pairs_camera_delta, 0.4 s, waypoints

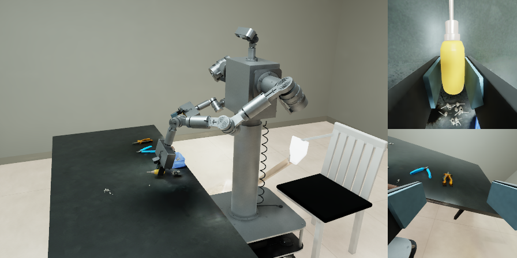R -120 -64 2297, -88 45 -16, -42 -55 72, 82. L -176 218 1804, -28 88 39, -38 -47 80, 25. Camera 854, 0 -94 -34

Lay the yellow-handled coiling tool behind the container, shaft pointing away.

R: position x=+1 y=+2 z=+1 | L: position x=+0 y=+5 z=+0 rotation rx=+0.0 ry=-0.1 rz=-0.1 grip=-25
